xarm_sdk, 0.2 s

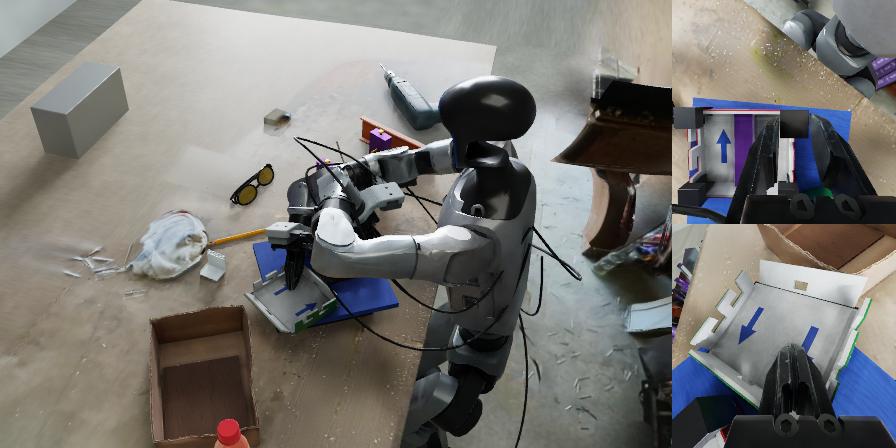R 309 109 75, -16 77 -62, 97 0 -24, 0. L 181 0 135, -36 -31 -88, -67 74 1, 23. Camera -112 938 1047, 28 -70 -66, -93 -38 0
right.set_servo_cartesian([309.0, 108.9, 75.3, -158.5, -48.1, 73.9])
right.set_gripper_position(0)
left.set_servo_cartesian([181.2, 0.4, 135.1, 179.1, -28.2, -137.1])
left.set_gripper_position(242)

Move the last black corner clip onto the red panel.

right.set_servo_cartesian([309.7, 103.9, 65.7, -158.6, -45.6, 72.5])
left.set_servo_cartesian([181.1, 0.4, 134.9, 179.0, -28.3, -137.0])
left.set_gripper_position(0)
